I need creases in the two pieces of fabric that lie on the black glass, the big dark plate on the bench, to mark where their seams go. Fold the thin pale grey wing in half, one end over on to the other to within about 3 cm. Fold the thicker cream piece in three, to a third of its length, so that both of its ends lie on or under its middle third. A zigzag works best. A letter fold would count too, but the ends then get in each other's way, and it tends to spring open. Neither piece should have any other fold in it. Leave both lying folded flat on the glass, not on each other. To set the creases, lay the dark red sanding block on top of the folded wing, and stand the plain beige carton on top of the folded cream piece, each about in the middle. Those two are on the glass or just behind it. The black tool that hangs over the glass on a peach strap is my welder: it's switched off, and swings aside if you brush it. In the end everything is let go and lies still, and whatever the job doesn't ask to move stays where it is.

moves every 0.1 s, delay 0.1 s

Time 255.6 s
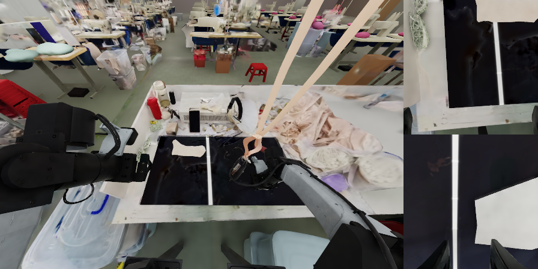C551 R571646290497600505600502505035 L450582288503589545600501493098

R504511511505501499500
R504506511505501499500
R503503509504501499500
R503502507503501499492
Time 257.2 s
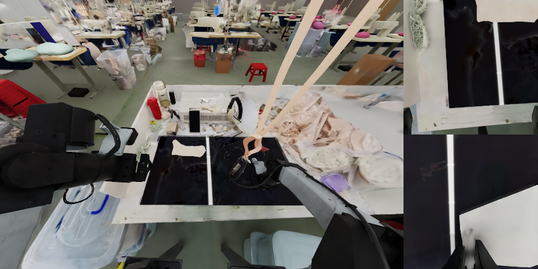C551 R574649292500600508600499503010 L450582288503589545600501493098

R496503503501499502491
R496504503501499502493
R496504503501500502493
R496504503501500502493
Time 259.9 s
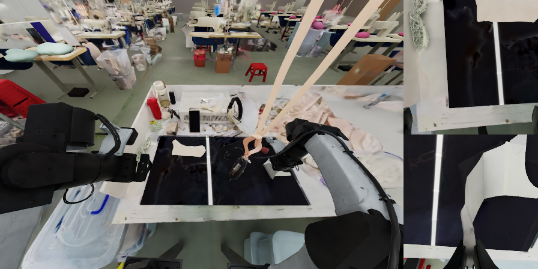C551 R594616303507600501598493521008 L450582288503589545600501493098

R555492494494486498493
R550504496496487499493
R546512499498487500493
R539520499500488500493
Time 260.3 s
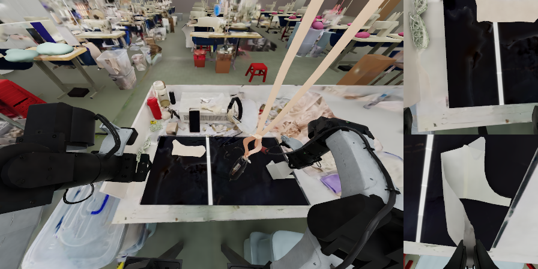C551 R609620303507600499596494528008 L450582288503589545600501493098

R536523504503490500493
R531526507505491500493
R526530506505492501493
R521533505505493501493
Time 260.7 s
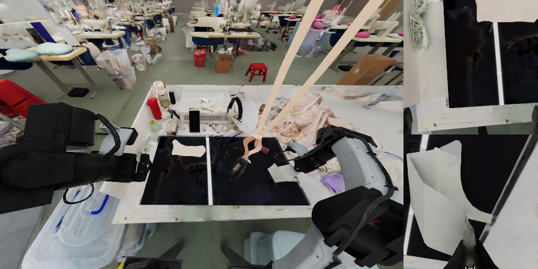C551 R620630304506600502594494535008 L450582288503589545600501493098

R518532505505494501493
R514530505506496501493
R511528505506496501493
R507523504505497501493
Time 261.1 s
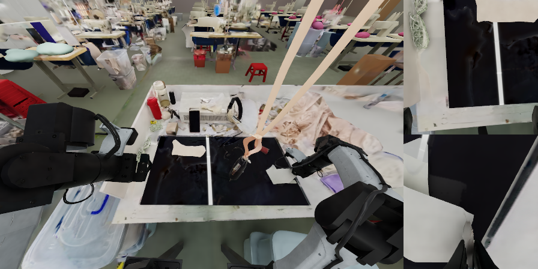C551 R624643304503600507592495538008 L450582288503589545600501493098

R505518504505498501493
R503510503504498500493
R502505501503499500493
hold
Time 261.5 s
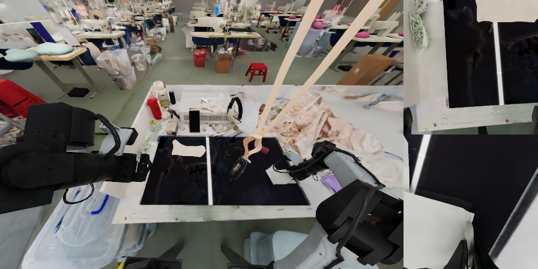C551 R625648305502599510592494538008 L450582288503589545600501493098

R502497500
R501495499
R501495498
R501495498
R501495498
R501495498
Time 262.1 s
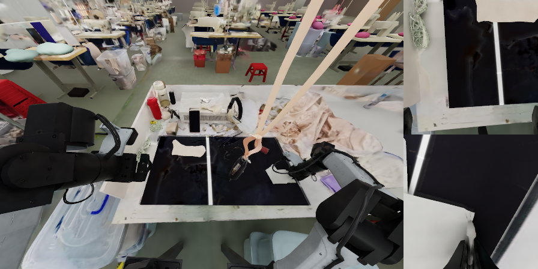C551 R625648305502599511592494539008 L450582288503589545600501493098

R501495498
R501496499
R501496499
R501496499
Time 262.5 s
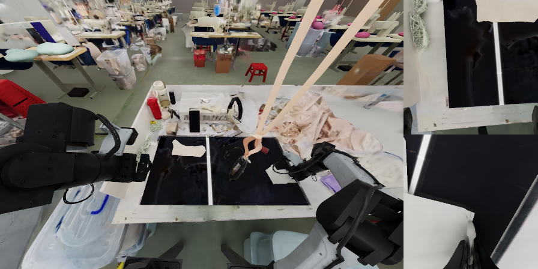C551 R625648305502599511592494539008 L450582288503589545600501493098

R501496499
R501496499
R501496499
R500496500
R500497500
R500497500
R500497501
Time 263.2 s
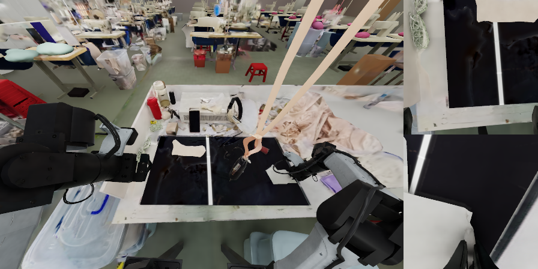C551 R625648305502599511592494539008 L450582288503589545600501493098

R500497501
R501497501
R501498501
R501498501
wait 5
R500499501501500500517
R500499501501500500517
R500499500501500500514
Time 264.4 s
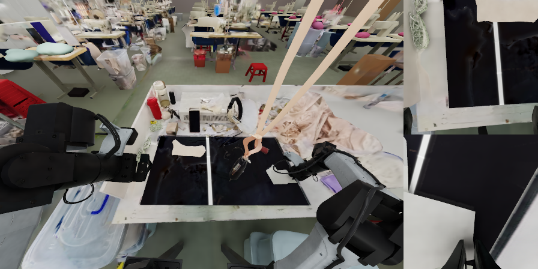C551 R625648305502599511592494539024 L450582288503589545600501493098

hold
hold
R499502500
R499496500
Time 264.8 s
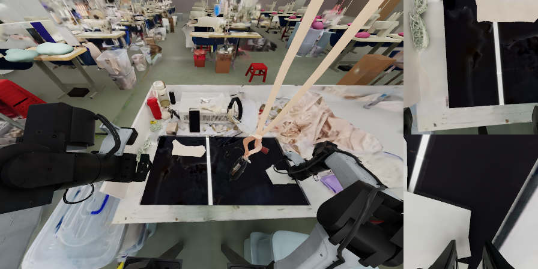C551 R625647305503599511592493539024 L450582288503589545600501493098

R499488500
R495469505501503501505
R492450510501506501505
R477451526505517502520
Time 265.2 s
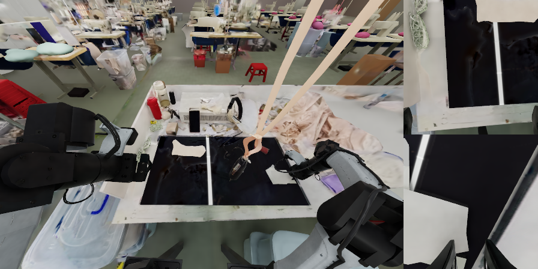C551 R627638308505599514593490535032 L450582288503589545600501493098

R462463538506528505518
R448487545507535508526
R447503550507540510518
R453513551508544510526
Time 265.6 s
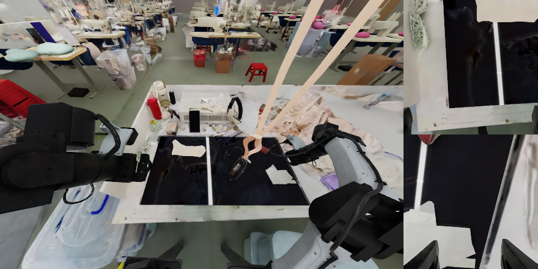C551 R611629322506597522599492508066 L450582288503589545600501493098

R461515554509547508518
R467519555509545507523
R470523552508543506515
R479522540506535505512
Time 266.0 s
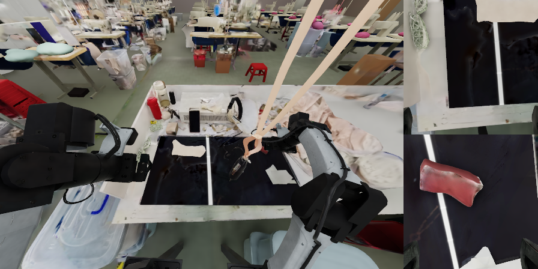C551 R598629338509595529596500471094 L450582288503589545600501493098

R488519529504528503505
R498517517502519502500
R503516510500513500500
R505517505499508500500
